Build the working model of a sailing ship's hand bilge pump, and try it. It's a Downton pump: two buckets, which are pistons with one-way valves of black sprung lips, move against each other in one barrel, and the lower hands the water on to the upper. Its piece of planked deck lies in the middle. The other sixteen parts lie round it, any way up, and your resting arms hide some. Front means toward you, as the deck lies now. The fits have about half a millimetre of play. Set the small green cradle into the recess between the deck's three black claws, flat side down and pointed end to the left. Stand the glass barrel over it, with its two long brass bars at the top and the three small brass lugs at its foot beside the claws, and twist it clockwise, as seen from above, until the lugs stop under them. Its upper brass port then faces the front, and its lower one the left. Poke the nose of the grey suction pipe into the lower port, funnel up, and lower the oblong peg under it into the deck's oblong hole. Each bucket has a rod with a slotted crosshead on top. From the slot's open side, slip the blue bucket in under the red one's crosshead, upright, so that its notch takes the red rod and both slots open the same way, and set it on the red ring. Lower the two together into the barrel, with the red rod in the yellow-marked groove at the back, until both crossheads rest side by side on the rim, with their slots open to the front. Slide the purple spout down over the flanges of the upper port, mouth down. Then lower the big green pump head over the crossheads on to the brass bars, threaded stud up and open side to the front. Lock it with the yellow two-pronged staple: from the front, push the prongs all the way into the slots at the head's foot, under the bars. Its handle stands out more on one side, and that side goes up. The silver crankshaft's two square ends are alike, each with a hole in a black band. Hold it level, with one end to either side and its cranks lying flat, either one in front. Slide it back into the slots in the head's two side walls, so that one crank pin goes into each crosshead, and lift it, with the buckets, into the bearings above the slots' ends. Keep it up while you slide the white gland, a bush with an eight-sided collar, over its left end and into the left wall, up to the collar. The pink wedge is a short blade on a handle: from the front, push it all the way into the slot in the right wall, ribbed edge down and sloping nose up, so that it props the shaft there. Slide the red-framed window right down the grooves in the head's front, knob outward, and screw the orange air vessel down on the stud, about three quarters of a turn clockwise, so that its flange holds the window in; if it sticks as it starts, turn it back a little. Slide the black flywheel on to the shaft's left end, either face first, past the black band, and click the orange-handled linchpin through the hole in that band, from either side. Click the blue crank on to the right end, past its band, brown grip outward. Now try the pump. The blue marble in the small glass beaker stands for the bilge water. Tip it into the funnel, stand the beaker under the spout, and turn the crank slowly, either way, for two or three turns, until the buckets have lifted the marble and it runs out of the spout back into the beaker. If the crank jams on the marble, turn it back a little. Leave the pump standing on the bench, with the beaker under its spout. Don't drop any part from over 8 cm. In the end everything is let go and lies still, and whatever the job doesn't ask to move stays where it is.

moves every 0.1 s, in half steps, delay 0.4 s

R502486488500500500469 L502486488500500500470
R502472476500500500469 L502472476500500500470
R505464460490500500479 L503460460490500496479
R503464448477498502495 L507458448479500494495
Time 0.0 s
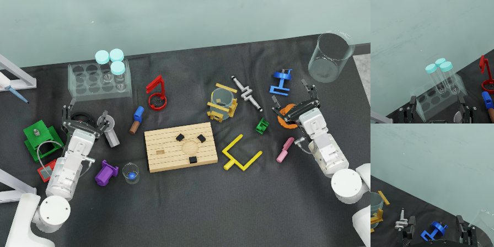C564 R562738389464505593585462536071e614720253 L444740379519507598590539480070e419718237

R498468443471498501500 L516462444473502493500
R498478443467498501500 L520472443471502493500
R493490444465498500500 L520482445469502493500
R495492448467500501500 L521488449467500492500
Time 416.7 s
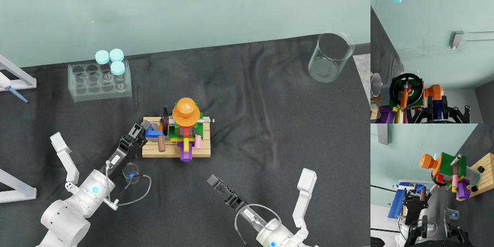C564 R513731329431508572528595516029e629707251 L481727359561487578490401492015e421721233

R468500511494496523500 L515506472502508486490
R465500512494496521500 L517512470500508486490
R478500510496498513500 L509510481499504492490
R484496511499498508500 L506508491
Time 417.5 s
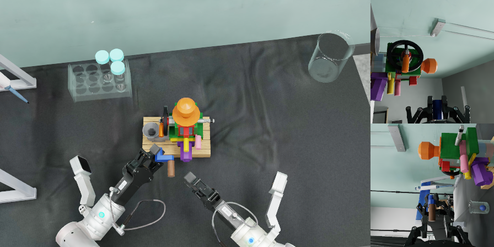C564 R501732332428492569498600509029e617718251 L486729348564470571467406491015e424723230

R486496512 L502504498
R488496510499498504500 L502502498
R493498505
hold
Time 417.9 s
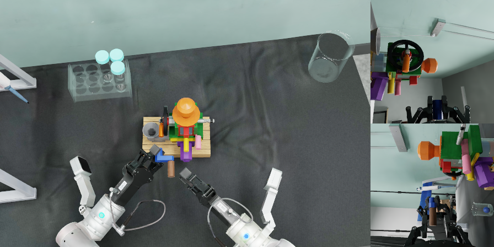C564 R499732334428490569496599509029e615719252 L486729348564470571467406491015e424723230

hold
hold
hold
hold
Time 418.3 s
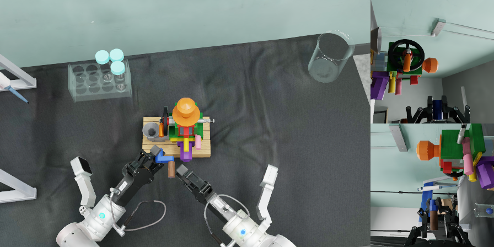C564 R497731335428490568494599509029e613720254 L487730348564470571466406491015e424723230

hold
R492498511
R484494520
R485494516
R487494514
R487498514
R485498514
R491498507
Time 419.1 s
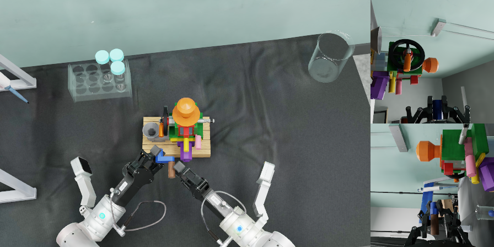C564 R495730337428489568494599509029e611721255 L487730348564470571466406491015e424723230

R493500507
R490500509
R488498510
R488498508
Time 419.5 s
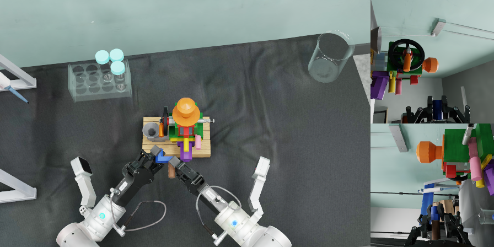C564 R493730340428489568494599509029e609721257 L487730348564470571466406491015e424723230

R493500505
hold
hold
hold
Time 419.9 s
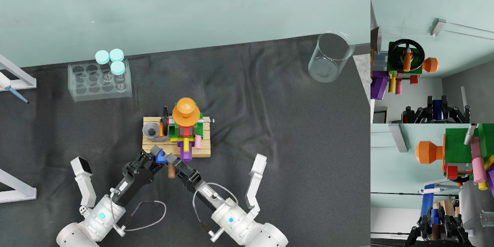C564 R491730341428489568494599509029e607722258 L487730348564470571466406491015e424723230

R500500500500498500471
R500500500500498500471
R502500500500500500482
R502500500500500500485
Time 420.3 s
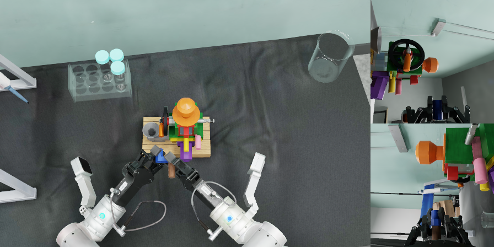C564 R491730342428489568494599509029e607722258 L487730348564470571466406491015e424723230

R502500500500500500485
R502500500500500500485
hold
hold
